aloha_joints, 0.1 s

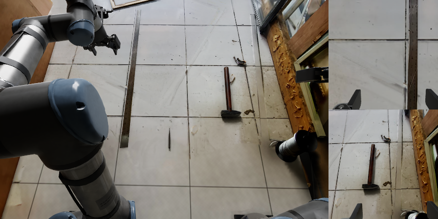R joints -71 -54 -112 -77 80 16, 378 -362 434, 49 -1 -87, 1 -100 1, 88. L joints -78 -114 -85 -67 86 11, 683 289 183, 9 -5 -99, 0 -100 5, 88. Camera 41 18 892, 46 1 -89, 2 -100 -1
[-1.368, -1.987, -1.481, -1.163, 1.500, 0.188, 1.00, -1.238, -0.934, -1.950, -1.345, 1.404, 0.278, 1.00]

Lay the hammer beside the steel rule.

[-1.233, -1.742, -1.586, -1.239, 1.441, 0.309, 1.00, -1.238, -0.934, -1.950, -1.345, 1.404, 0.278, 1.00]
